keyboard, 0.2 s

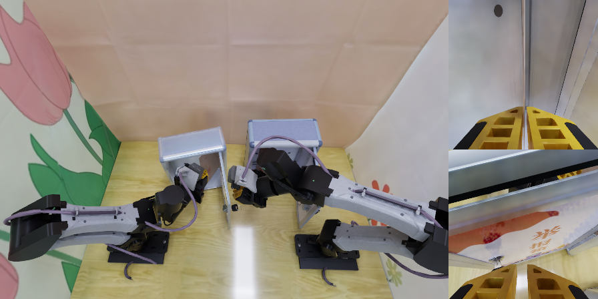R 22 683 271, -75 65 9, 13 1 99, 7. L -85 732 365, 51 22 83, 85 1 -53, 1. Camera 873, -2 85 53, 100 2 0

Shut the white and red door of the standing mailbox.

R> x1 L> x1
